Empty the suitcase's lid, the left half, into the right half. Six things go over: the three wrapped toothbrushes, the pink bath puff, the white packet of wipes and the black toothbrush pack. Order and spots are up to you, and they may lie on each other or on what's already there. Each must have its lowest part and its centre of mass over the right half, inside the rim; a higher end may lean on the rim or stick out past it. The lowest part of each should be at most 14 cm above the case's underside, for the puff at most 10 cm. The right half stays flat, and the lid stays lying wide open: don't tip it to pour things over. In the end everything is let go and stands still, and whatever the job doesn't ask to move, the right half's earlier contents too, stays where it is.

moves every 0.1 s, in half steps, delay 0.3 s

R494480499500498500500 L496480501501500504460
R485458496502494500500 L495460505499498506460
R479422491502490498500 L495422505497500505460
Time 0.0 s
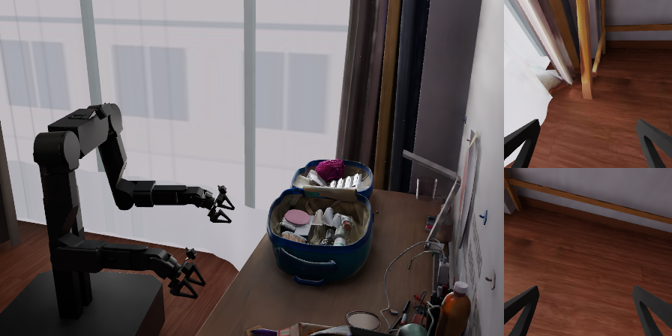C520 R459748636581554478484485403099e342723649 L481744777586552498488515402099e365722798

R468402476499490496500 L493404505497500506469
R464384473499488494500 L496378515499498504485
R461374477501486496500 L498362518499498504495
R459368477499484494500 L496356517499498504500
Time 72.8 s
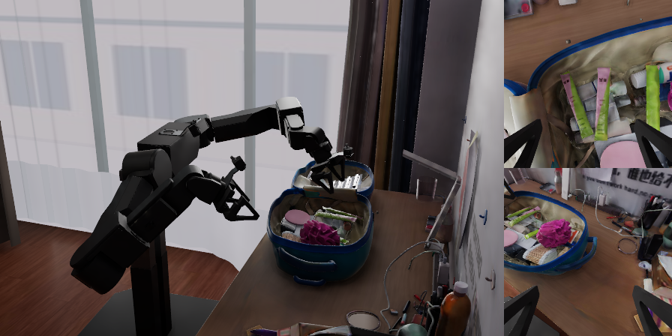C520 R502640565582554520524499403099e400660539 L572661655545588484450509414095e534611734

L531502562497490505500
L529502556497490505500
L528502559498492507500
L540502581498488507500
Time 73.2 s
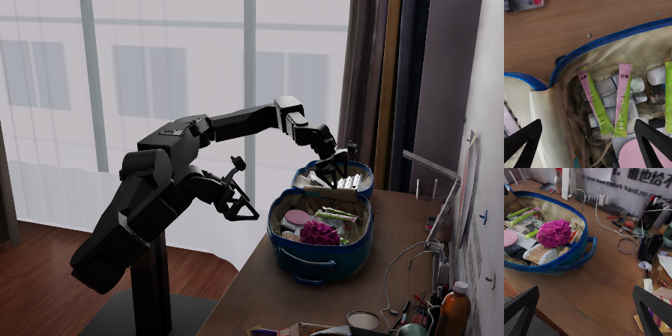C520 R502640565582554520524499403099e400660539 L577661666542589485453507412095e533612743

L530500560497490505500
L527500557497490505500
L528502561498492507500
L540500583498486507500
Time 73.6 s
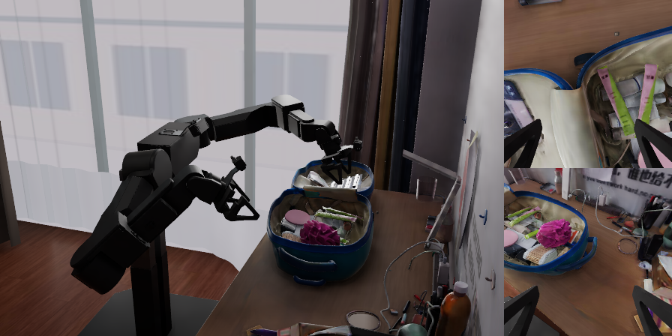C520 R502640565582554520524499403099e400660539 L582662675540590486456506411095e531612750

L531500564497488505500
L528504559497490505500
L528508561498492507500
L541510585498486509500
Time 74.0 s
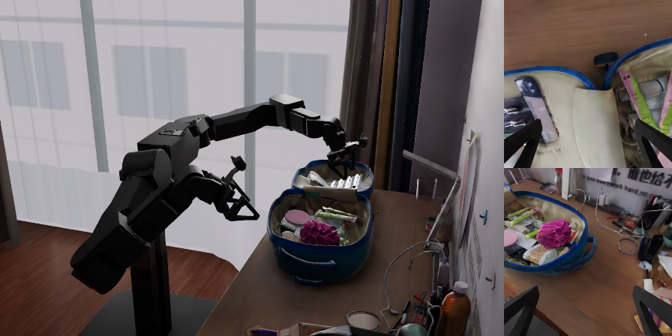C520 R502640565582554520524499403099e400660539 L587661685538591487459504409095e528613756

L529508565498486507500
L525518557495486505500
L525530557496490507500e490506519
L532540574496486509500e490510523
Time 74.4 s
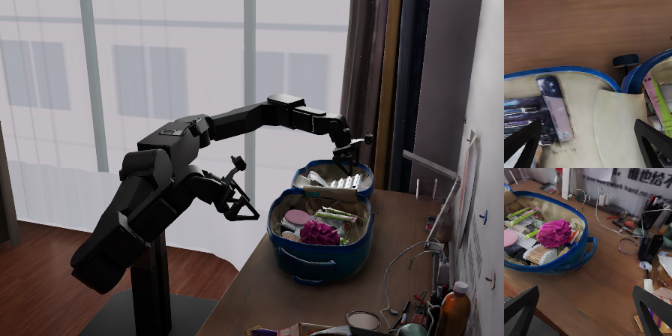C520 R502640565582554520524499403099e400660539 L593662695536592487463502407095e527614760

L533540572499484504500
L525540549497486505500
L513544534498492507500
L511536528499492504500
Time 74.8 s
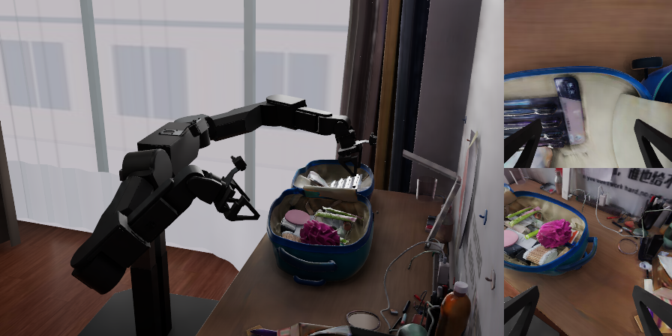C520 R502640565582554520524499403099e400660539 L598666704533593487468498405095e526615763

L509528520499494502500
L507524513
L504524509
L504520507
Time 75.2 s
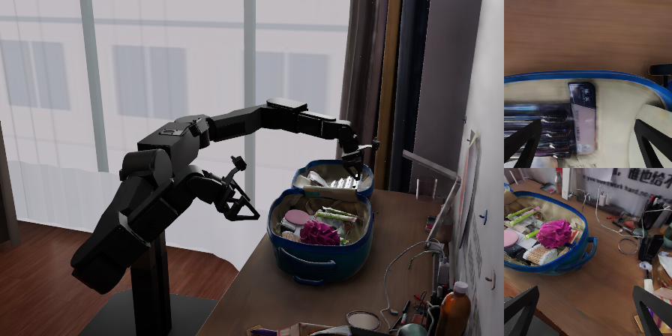C520 R502640565582554520524499403099e400660539 L601673708532594488472497404095e526618763

L503520505
L503520503
L502520501
L499514498
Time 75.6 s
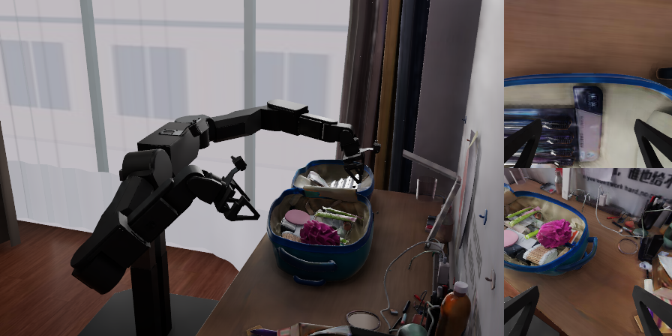C520 R502640565582554520524499403099e400660539 L603676710532594488473497404095e527620763

L499508496
L497504495
L497504495
L497504497
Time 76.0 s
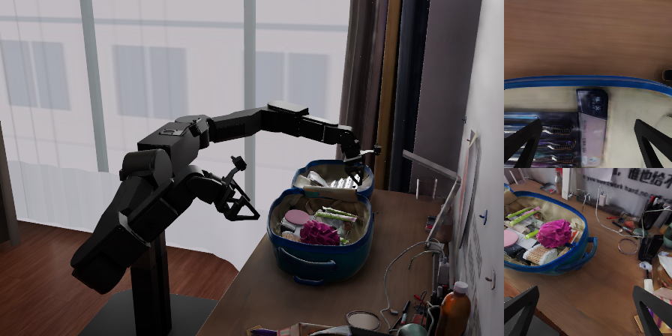C520 R502640565582554520524499403099e400660539 L603678710532594488474497403095e527621763

L497504497
L499504496
L499504498
L499502498
hold
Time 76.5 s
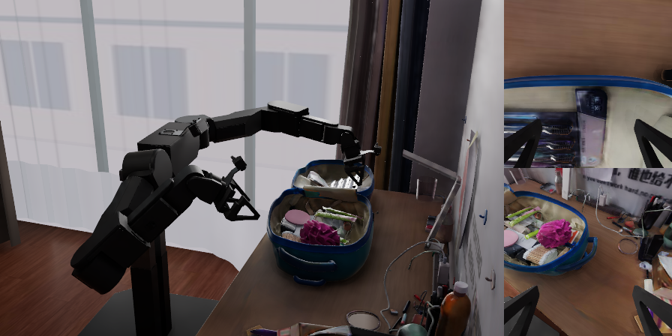C520 R502640565582554520524499403099e400660539 L603678710532594488474496404095e527621763

hold
L501516498500500500460
L505526495500500500460
L502526493501500502472
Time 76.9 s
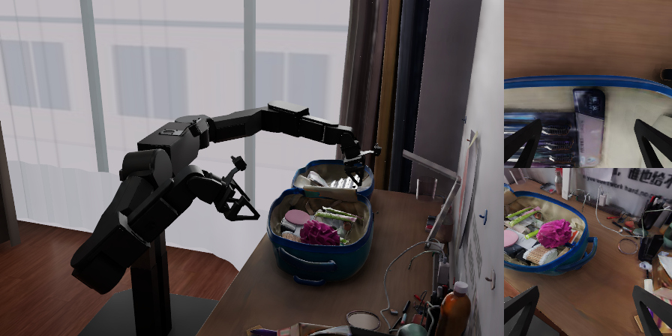C520 R502640565582554520524499403099e400660539 L603678710532594488474496404095e527621762

L502518493500500500492
L505512495
L503512497
L503514497
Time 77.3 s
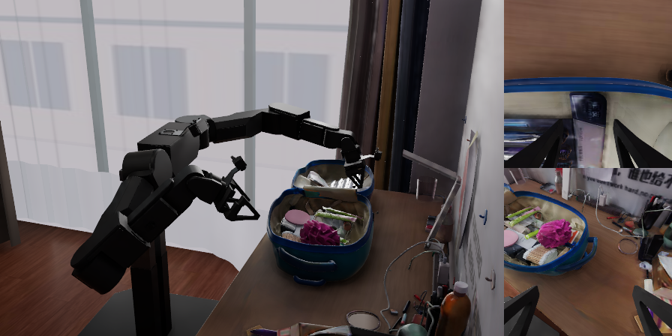C520 R502640565582554520524499403099e400660539 L604682709531594488474496404052e528623761

L505512495
L503508497
L503508497
L505508497
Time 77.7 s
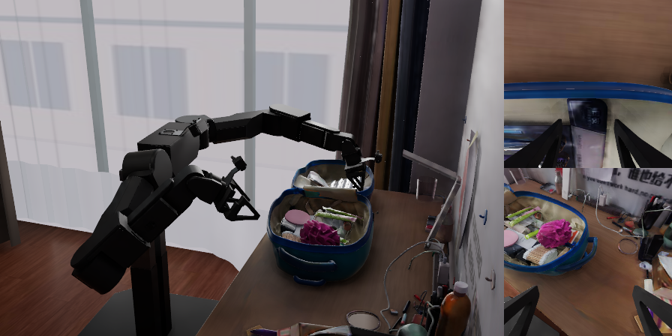C520 R502640565582554520524499403099e400660539 L604685708532594488474496404053e529624761

L503508497
L501504498
L501504498
L501504498
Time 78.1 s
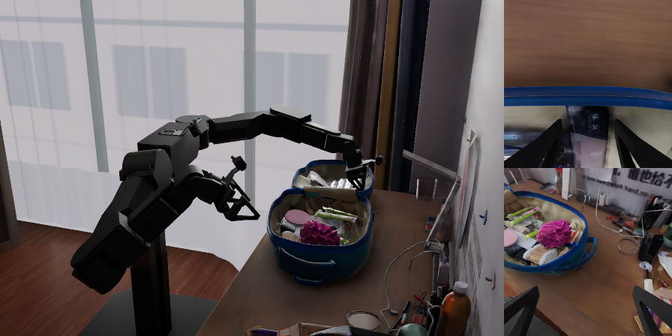C520 R502640565582554520524499403099e400660539 L605686708532594488474496404053e529625760

L501504498
L500506500
L500504500
L500504500
L500504500
L500504500
L500504500
L500504500
L500504500
L500504500
L500504500500500500460
L500504500500500500460
L499504504501500502460
L500504506502500501463
L500504506502498499463
